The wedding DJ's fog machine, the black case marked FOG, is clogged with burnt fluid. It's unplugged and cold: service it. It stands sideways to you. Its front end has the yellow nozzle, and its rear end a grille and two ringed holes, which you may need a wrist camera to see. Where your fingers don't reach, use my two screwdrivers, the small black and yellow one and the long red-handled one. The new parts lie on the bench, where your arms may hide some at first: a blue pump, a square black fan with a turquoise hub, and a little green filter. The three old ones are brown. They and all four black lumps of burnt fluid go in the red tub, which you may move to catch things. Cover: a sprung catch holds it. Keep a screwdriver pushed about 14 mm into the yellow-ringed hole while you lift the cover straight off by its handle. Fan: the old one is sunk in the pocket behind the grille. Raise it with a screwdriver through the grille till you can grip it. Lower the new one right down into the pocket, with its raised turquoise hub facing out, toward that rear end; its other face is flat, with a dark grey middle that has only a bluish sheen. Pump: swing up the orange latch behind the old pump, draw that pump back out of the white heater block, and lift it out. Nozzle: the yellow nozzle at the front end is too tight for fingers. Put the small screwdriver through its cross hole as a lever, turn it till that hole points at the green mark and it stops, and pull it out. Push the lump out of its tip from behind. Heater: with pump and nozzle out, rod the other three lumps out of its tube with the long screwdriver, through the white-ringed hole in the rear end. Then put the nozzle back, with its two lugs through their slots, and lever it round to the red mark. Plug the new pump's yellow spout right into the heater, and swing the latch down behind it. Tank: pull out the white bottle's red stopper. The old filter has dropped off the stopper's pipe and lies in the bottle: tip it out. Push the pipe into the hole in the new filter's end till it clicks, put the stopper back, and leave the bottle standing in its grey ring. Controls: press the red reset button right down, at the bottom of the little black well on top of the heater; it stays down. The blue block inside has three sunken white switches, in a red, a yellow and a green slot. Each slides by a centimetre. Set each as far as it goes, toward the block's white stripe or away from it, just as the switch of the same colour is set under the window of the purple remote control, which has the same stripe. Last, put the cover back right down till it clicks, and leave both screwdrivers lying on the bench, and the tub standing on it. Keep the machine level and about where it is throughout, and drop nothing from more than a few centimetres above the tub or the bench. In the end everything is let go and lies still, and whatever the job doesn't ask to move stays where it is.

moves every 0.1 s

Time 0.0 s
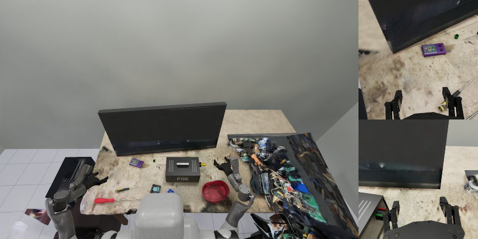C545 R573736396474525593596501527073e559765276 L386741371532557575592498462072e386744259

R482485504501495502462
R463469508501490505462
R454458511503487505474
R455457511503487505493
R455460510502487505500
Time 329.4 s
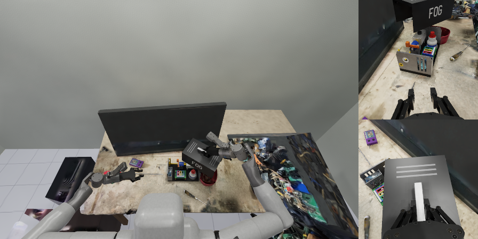C545 R541719400437564545555496583014e616703303 L448744376589533532534500406029e364696282

R477500496500489501490
R471502493500485500490
R476501495499489500490
R477500496500489500490
R471501494500485500490
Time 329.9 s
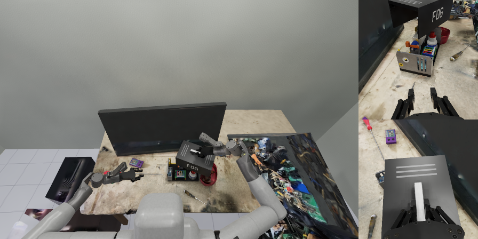C545 R529719397429564531535495593014e612703310 L448744376589533532534500406029e364696282

R476501494499489500490
R480501496499490500490
R479501496500489500490
R476501495500488500490e491491516
R487500498499494500490e496489509
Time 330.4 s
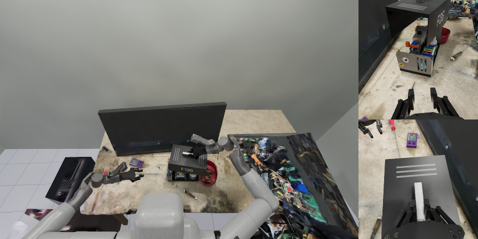C545 R518719394425564516517494598014e607702319 L448744376589533532534500406029e364696282

R490500499499495500490
R489501498500494500490
R488502497499494500490
R491501498499496500490
R492501499500497500490e498490504
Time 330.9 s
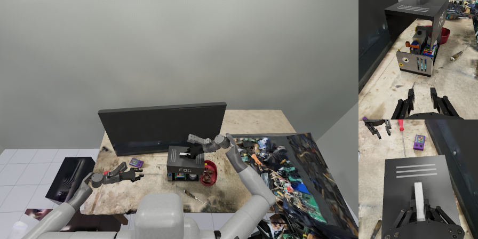C545 R513719393424564510508494600014e605700322 L448744376589533532534500406029e364696282

R492501498500496500490e498488504
R495501499499497500490
R494500499499497500490
R494501499
R496500500
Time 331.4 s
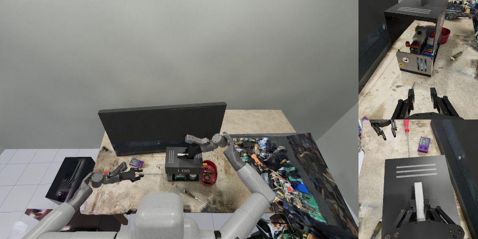C545 R510719392424564506503494600014e604697324 L448744376589533532534500406029e364696282

Re500495501
Re500495500
hold
hold
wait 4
R500507500499499500490
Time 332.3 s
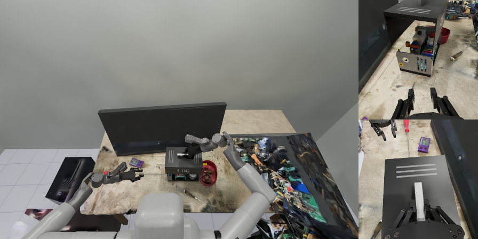C545 R510719392424564506503494600014e604696324 L448744376589533532534500406029e364696282

R500513501
R500517501
R500516501499499500490
R500515501498499500490e500497500
R500514502e500495501
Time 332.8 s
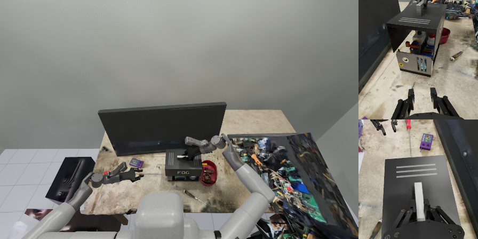C545 R510727393423564503501497600014e603698325 L448744376589533532534500406029e364696282

R501513503499500500490
R501512502
R500514501498500500490
R499515501
R499515501
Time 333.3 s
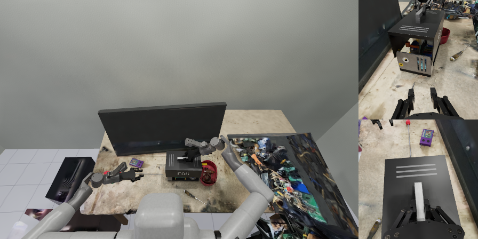C545 R510733394423564502501499600014e603698325 L448744376589533532534500406029e364696282

R500516500499500500490e500498500
R500515500e500497500
R502514500
R501507500
R501507500
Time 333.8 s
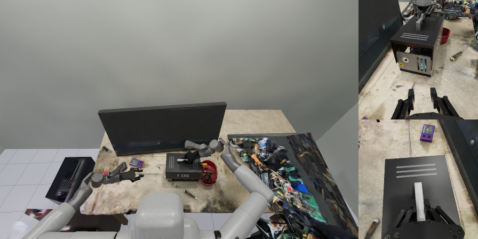C545 R510740394423564501502500600014e603699325 L448744376589533532534500406030e364696282

R500508500
R500509500
R500506499
R500505500
R500506500e500495501
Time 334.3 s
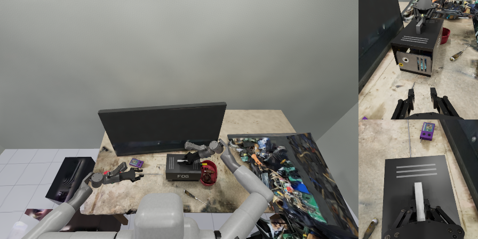C545 R510743394423564501502500600014e603700325 L448744376589533532534500406029e364696282

R500507500e500495501
R501506500
R500503500
hold
hold
